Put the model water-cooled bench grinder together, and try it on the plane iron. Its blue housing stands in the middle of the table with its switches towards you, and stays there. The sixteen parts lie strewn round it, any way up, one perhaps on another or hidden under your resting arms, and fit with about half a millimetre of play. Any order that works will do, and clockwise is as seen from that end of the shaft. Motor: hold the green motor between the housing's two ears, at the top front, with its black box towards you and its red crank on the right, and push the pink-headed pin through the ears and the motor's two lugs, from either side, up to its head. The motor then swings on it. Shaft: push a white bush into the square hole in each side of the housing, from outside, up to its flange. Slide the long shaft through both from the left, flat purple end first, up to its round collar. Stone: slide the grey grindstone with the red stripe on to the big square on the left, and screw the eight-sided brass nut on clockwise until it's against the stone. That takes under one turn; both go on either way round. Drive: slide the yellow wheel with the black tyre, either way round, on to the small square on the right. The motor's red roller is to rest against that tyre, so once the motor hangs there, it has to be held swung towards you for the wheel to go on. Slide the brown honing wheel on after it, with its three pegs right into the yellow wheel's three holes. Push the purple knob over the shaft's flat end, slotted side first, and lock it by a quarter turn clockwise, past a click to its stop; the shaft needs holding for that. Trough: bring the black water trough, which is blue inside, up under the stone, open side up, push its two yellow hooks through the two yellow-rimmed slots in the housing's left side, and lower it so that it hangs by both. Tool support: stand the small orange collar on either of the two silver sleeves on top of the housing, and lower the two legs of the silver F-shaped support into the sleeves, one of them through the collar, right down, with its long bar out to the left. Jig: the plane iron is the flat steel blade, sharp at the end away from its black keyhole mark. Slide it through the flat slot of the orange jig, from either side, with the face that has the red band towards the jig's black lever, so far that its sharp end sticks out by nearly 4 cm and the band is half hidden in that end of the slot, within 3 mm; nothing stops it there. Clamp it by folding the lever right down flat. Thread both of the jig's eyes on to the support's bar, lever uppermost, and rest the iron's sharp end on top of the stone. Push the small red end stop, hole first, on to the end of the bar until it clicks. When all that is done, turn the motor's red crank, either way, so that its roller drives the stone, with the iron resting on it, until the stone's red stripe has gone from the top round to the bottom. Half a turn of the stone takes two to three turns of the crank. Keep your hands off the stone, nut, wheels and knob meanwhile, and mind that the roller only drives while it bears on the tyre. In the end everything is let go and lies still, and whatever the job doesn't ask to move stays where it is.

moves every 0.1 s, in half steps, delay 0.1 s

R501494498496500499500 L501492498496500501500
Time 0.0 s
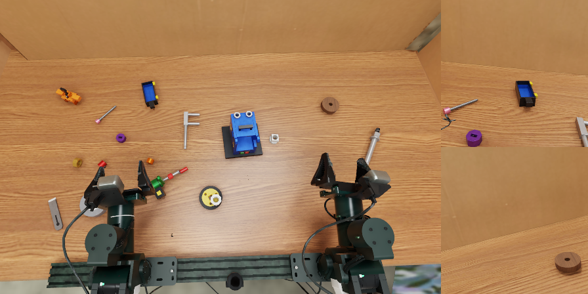C568 R574643299507499600597522494090 L439647296487503599599495513090

R501486498492500497500 L499486497493500502500
R500464494483500494500 L501460492485502501500
R499432489478498490500 L503426486482502502500
R497408484472496488500 L505398480478504503500
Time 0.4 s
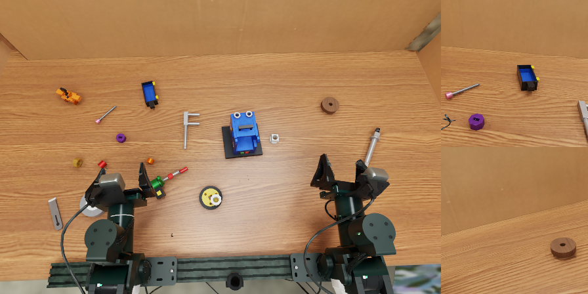C568 R574644299507510599598520491090 L439649295487514598599497514090

R496400482469494485500 L505390479472506503500
R492400480467492486500 L508388477470508502500
R492402480467490486500 L510388478470508502500
R491406478466488488500 L512392479468510500500
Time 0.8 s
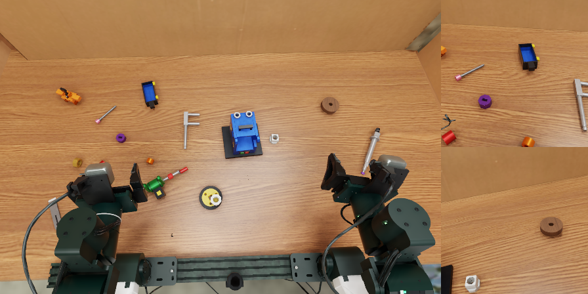C568 R574632295507534594599511489090 L440636290489536592599500512090

R491408478466488488500 L512396479468510500500
R488410475465486490500 L512400477469510498500
R489414475465486490500 L513404475469510498500
R490418473465486492500 L511410474470510496500
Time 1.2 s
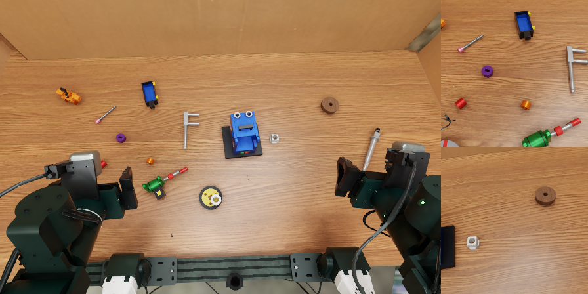C568 R573621289505558581600503492090 L441623284492560580600502508090

R489422471466486495500 L510416476470508496500
R489432475470486496500 L511428480474508495500
R490440480475486498500 L512438485480508495500
R492456487484488499500 L510454491489506496500
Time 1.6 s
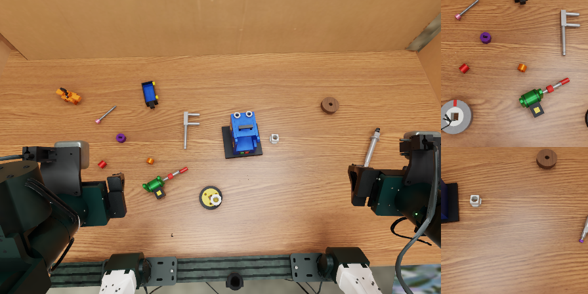C568 R572611282503577564600499497090 L442612278496577564600501505090

R492468493492490499500 L508464496495504496500
R494480498497494501500 L504476499
R496484501 L504482501
R497488503 L504486501
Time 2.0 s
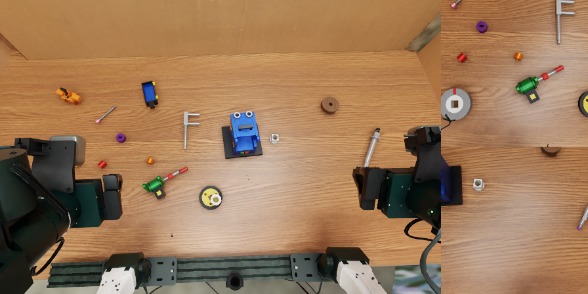C568 R571608280501581558600498501090 L443609277498580560600500503090

R497490503 L501486503
R497490503 L501486503
R497490501 L501486503
R497492501 L502490501
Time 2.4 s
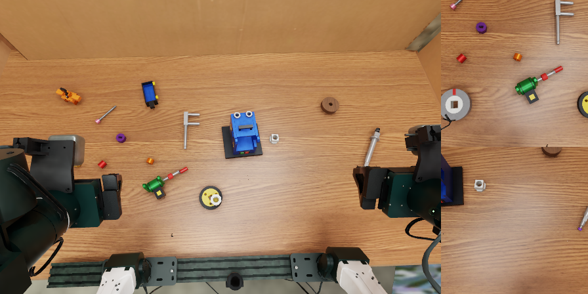C568 R571607280501581559600498501090 L443608277498580560600500503090

R497496501 L502494501
hold
hold
hold
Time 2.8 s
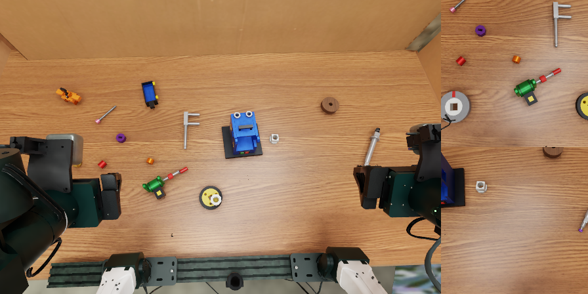C568 R571606280500581559600499502090 L443607277499579561600500503090

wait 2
R499498510503498499500 L501500511
R498498518 L502498520502502501500
R499496546506498500500 L499496546504502499500
R499494570509500499500 L497492569510502501500
R497496582508500501500 L499494582510502501500
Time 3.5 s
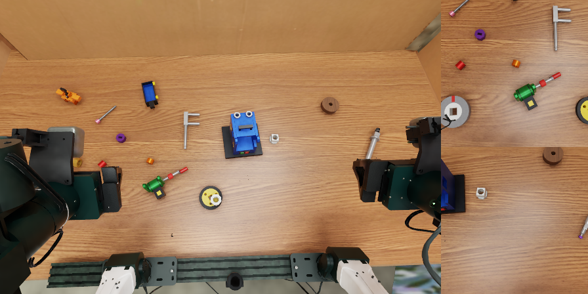C568 R571605285500579561600499502090 L443606282499579562600500502090

R499500584506500500500 L499498584508502501500
R499500576506500500500 L497500575506500500500
R497500575509500499500 L499502576508500501500
R494498572511500499500 L500502574510500501500
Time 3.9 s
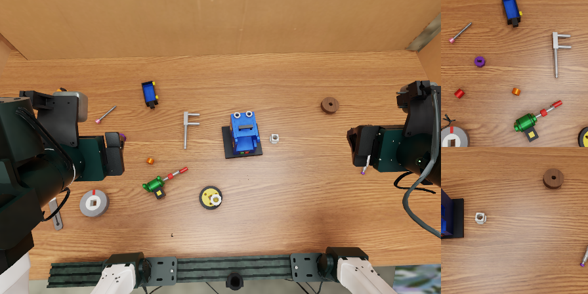C568 R570605299500577564600498502090 L443606296499576565600500502090

R494500566508502501500 L501504566508500501500
R498502544506502500500 L501508545
R500502536506504500500 L502510537502500501500
R499500534506502500500 L503508535
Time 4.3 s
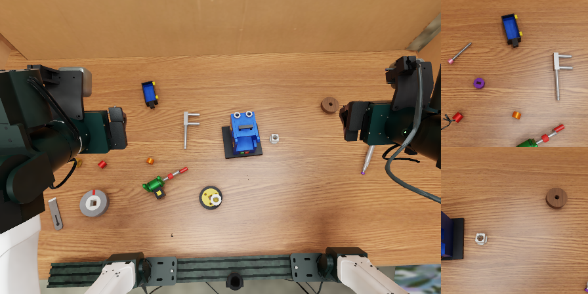C568 R570606310499575566600499503090 L442606307499573568600500502090

R498506531 L502506532504500499500
R499508527 L501506528
R499504523504502499500 L502506524
R499500521506502500500 L503506522503500499500
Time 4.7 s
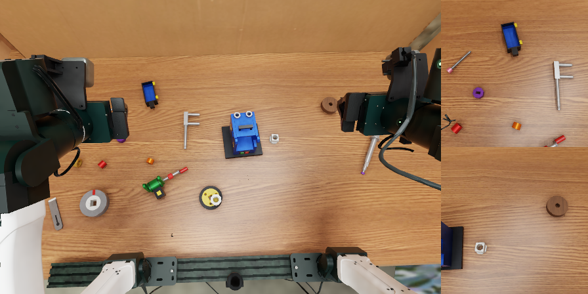C568 R569606315498574567600499504090 L442606311499572569600500502090

R498500518 L503504522
R498508518 L504504520504500499500
R497508520 L504506518
R499504515 L504508514
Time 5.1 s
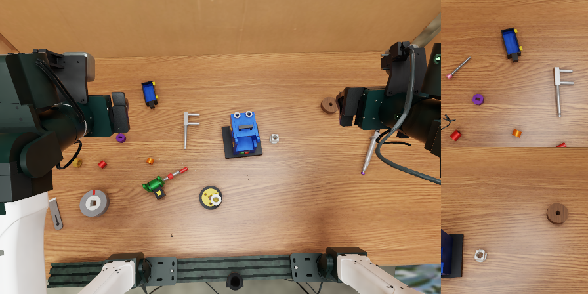C568 R569606318498573569600499504090 L442606314499571571600500502090

R499500508 L504508508
R501496504 L504506506
R501496504 L504504506
R501496504 L504504506
R501496504 L504504506
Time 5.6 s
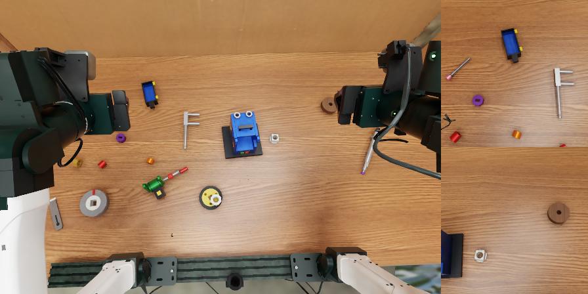C568 R569607319498573568600499504090 L442606315499571571600500502090

L503506503
L502508501
L500508500
L500506500
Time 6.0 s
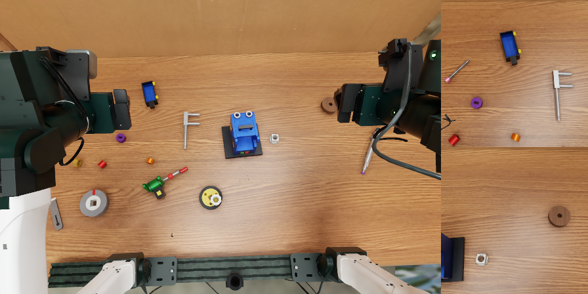C568 R569606319498572569600500503090 L442607316499570571600500501090

hold
hold
hold
hold
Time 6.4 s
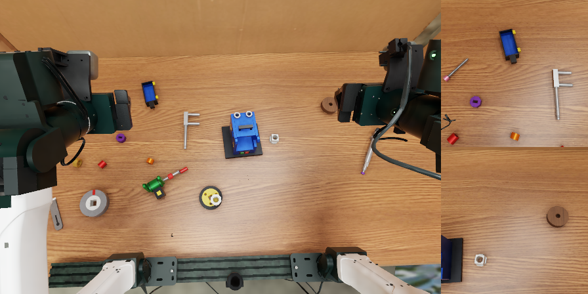C568 R569606319499572569600499503090 L443607316500571571600499501090

R503512503498502499493
R505522510494502500493
R508546520487502500490
R510568533480502502493
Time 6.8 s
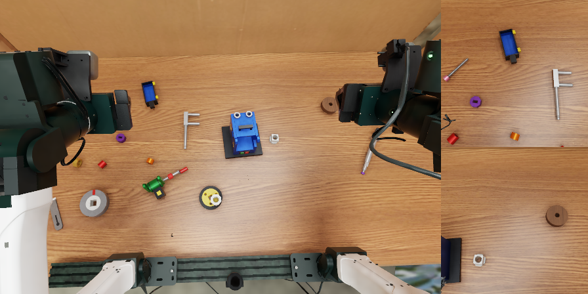C568 R569607320499572569600499502084 L443607316500571571600499501090

R510568531478502501500
R511574529477500500494
R514574528478500503494
R515586530476500502500
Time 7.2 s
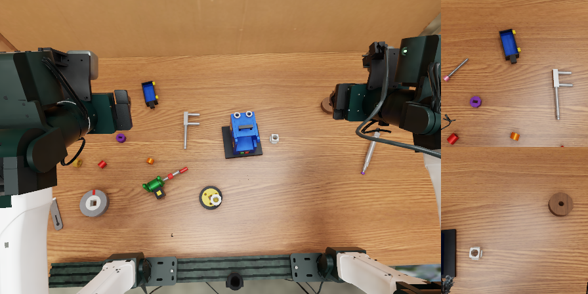C568 R570618325500579561600499502073 L443607316500571571600499501090

R512568521480500502500
R511570517480498504493
R513572517480498504493
R514590520475498504500
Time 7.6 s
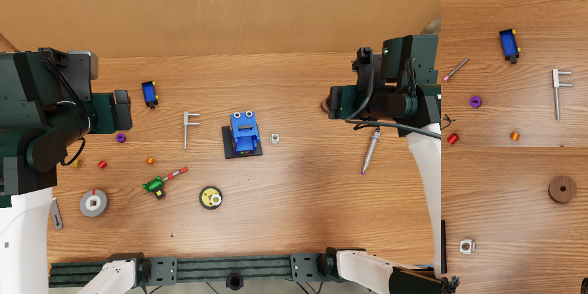C568 R572627328501584554600499500068 L443607316500571571600499501090

R508574513479496505500
R508572509479496505493
R508574509480498508493
R508592509474498508500
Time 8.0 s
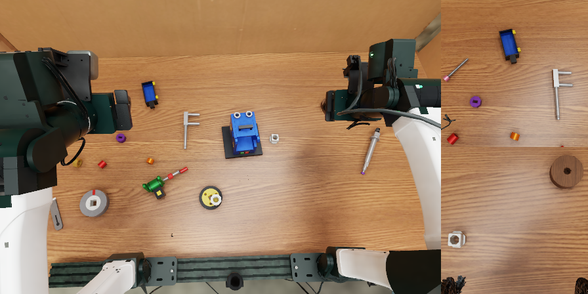C568 R574638330501589545600499499062 L443607316500571571600499501090

R505576504478498507500
R492572504478496507493
R483572507478496509493
R477580507476496509500
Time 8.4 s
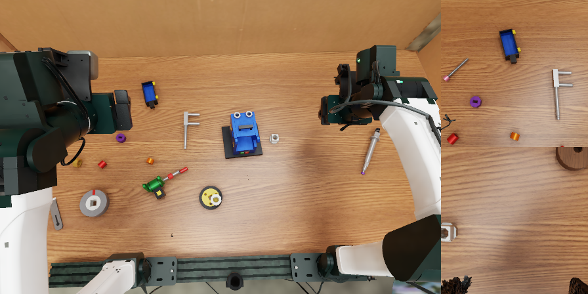C568 R575651331500594534600500499053 L443607316500571571600499501090

R459580509476498509493
R439570511476500509494
R435566511476502509500
R434558513479504505500
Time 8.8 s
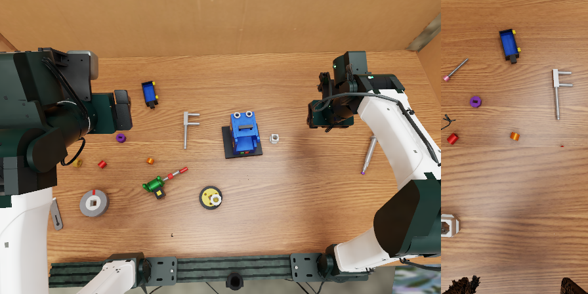C568 R568664333498598521600502501046 L443607316500571571600499501090

R432546513480504504500
R432538513482504502500
R449530512487506502500
R461528508489506501500
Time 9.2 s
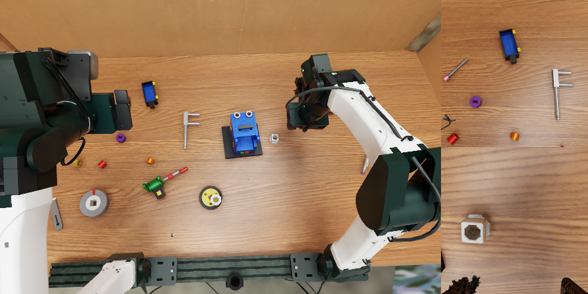C568 R558671334497599511600503501046 L443607316500571571600499501090

R468522506490506499500
R469522504490504499500
R473522504492504499500
R482518504492504497500
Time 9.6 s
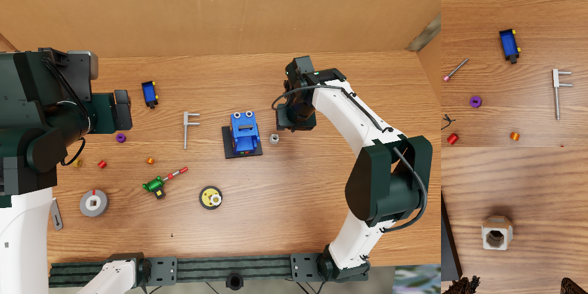C568 R551676334497600506600503499046 L443607316500571571600499501090

R485514506492504497500
R489510507494502498500
R490510505
R490512503
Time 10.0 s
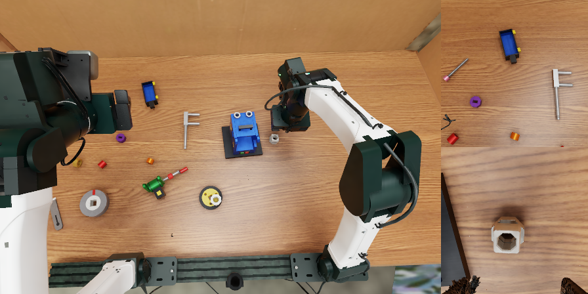C568 R548678334498600504600502498046 L443607316500571571600499501090

R489514502494502498500
R489514501492502497500
R492512504494502498500
R496506505
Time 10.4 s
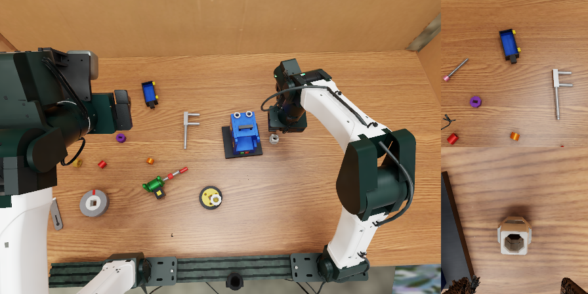C568 R547679334499600503600502498046 L443607316500571571600499501090

R500502506
R501502504
R501502504
R501504503
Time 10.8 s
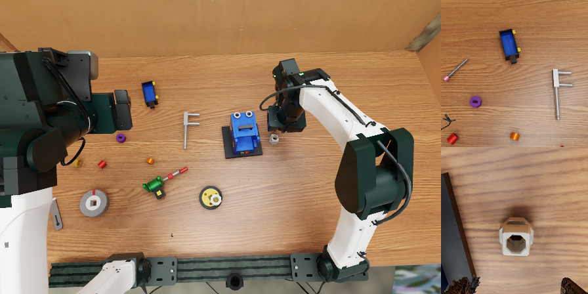C568 R546679334499600503600501497046 L443607316500571571600499501090

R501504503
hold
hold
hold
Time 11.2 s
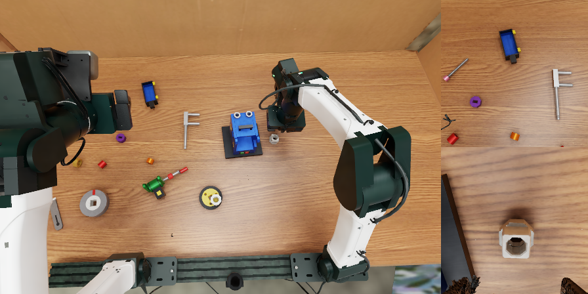C568 R546680334499600502600501497046 L443607316500571571600499501090

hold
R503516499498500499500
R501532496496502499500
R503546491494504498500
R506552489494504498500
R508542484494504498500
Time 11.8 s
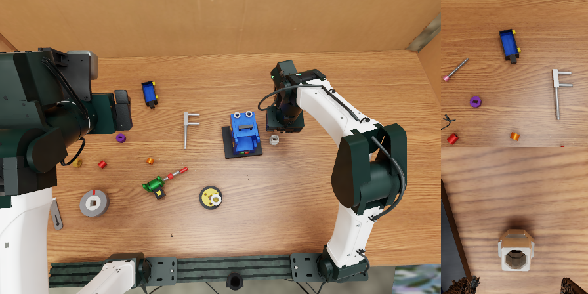C568 R546683335499600501600501496046 L443607316500571571600499501090

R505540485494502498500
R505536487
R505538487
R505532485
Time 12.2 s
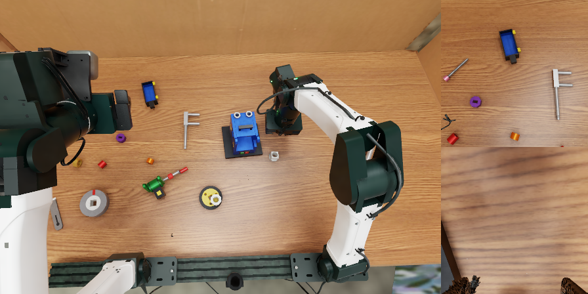C568 R546687335500600500600500496046 L443607316500571571600499501090

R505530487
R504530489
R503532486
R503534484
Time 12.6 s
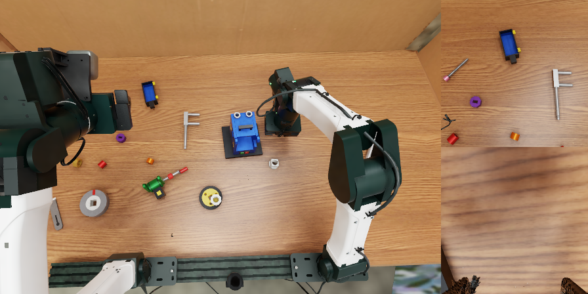C568 R547690335500600500600500496046 L443607316500571571600499501090

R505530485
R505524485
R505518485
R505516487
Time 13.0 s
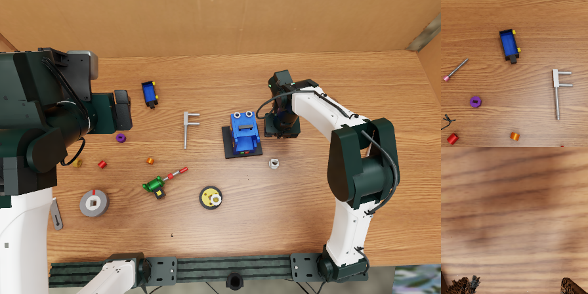C568 R547692335500600500600500496046 L443607316500571571600499501090

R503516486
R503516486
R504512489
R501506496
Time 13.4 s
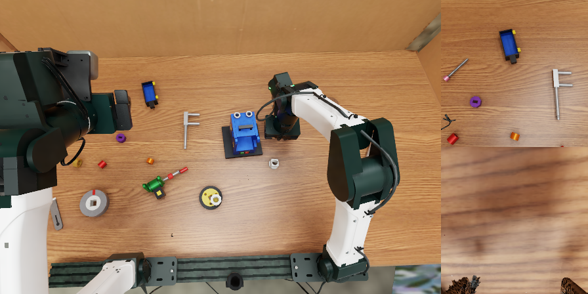C568 R547694333500600499600500495046 L443607316500571571600499501090

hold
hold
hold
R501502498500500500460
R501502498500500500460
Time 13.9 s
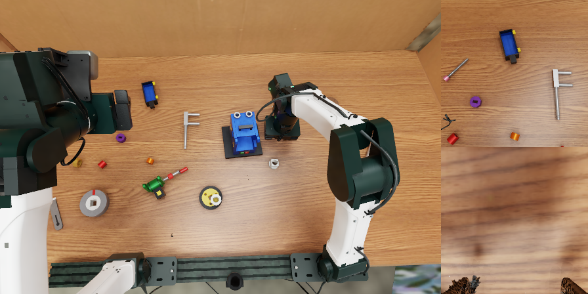C568 R547694333500600498600500495035 L443607316500571571600499501090

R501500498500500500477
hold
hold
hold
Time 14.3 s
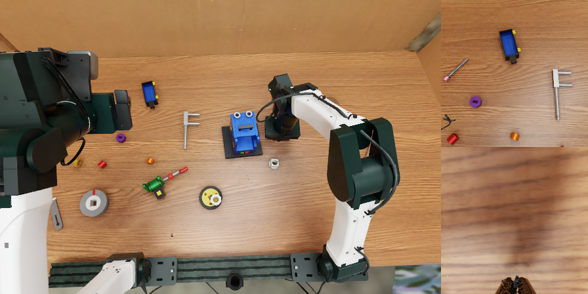C568 R547694333500600498600500495000 L443607316500571571600499501090

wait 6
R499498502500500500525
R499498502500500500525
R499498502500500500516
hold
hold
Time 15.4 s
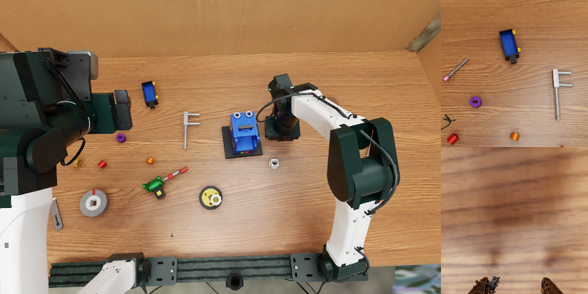C568 R547695333500600498600500495025 L443607316500571571600499501090

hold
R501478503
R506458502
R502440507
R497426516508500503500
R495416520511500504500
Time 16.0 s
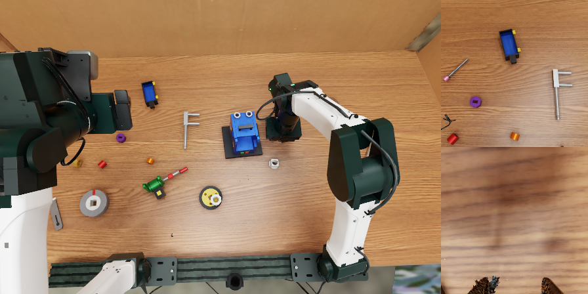C568 R548692331502600493600498495025 L443607316500571571600499501090

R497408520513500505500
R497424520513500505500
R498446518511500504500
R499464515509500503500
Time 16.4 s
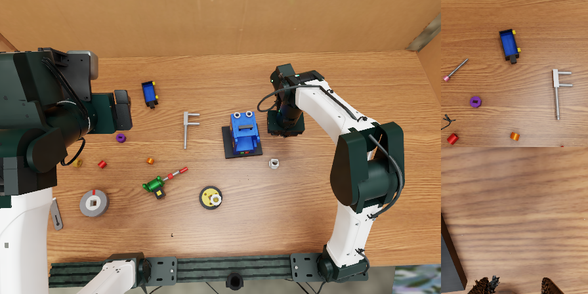C568 R547684332501600495600499495025 L443607316500571571600499501090

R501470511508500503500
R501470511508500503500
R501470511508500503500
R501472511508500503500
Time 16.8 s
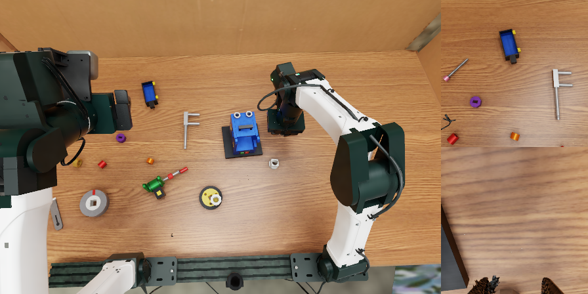C568 R547683332501600495600499495025 L443607316500571571600499501090

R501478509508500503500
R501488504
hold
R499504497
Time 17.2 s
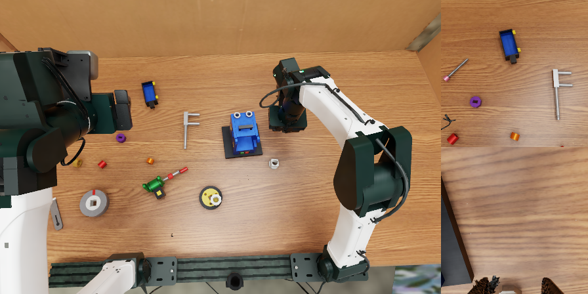C568 R547679333500600499600500495025 L443607316500571571600499501090

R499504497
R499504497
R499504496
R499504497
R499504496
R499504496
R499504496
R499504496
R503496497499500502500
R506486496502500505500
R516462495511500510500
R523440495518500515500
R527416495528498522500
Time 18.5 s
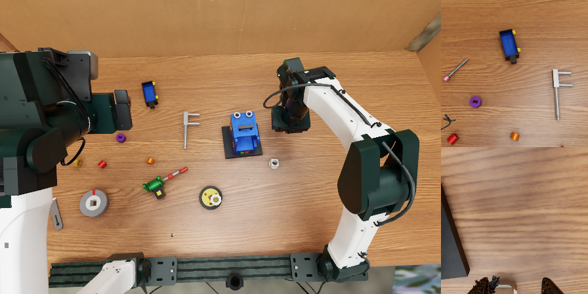C568 R550676332498600501600502494025 L443607316500571571600499501090

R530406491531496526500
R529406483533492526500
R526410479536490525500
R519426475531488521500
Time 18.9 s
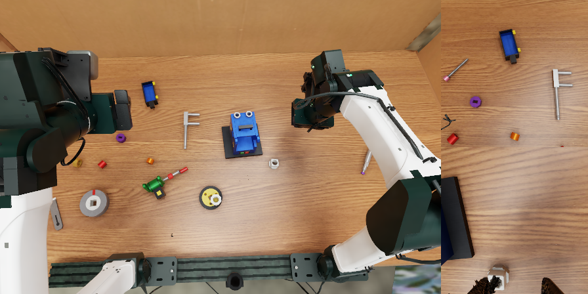C568 R557660331487597521599514495025 L443607316500571571600499501090

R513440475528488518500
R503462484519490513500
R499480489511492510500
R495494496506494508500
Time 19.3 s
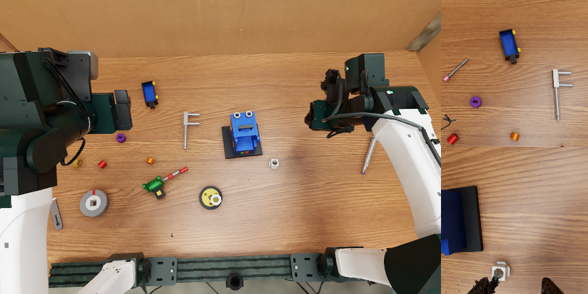C568 R560648327480591535598521501025 L443607316500571571600499501090

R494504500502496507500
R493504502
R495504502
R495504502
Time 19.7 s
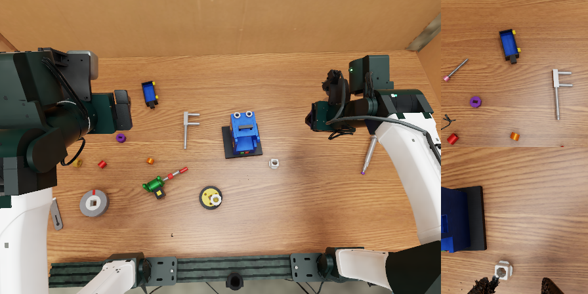C568 R560648326478590536597523503025 L443607316500571571600499501090

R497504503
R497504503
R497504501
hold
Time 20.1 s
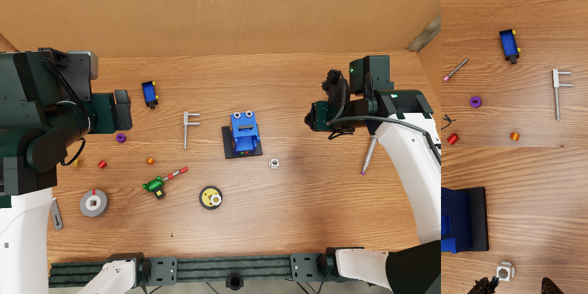C568 R560648326476590537597524504025 L443607316500571571600499501090

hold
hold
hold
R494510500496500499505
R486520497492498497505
